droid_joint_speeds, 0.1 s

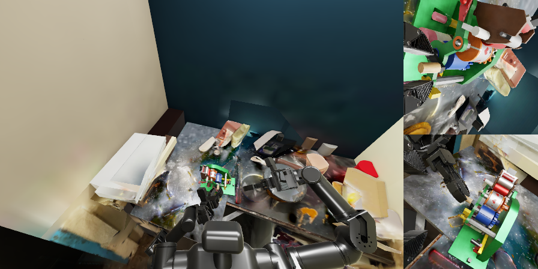R joints -164 -74 141 -106 -160 73 -18, 356 -200 305, 18 64 -75, 38 -74 -55, 82. L joints -14 22 -37 -141 81 30 69, 418 -35 160, 81 -40 -43, -16 -85 50, 38. Camera -75 76 1192, 70 -1 -71, -2 -100 0

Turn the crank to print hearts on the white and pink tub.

[0.00, 0.00, 0.00, 0.00, 0.00, 0.00, 0.00, 0.22, -0.02, 0.01, 0.02, 0.01, 0.04, 0.02, 0.00, 1.00]
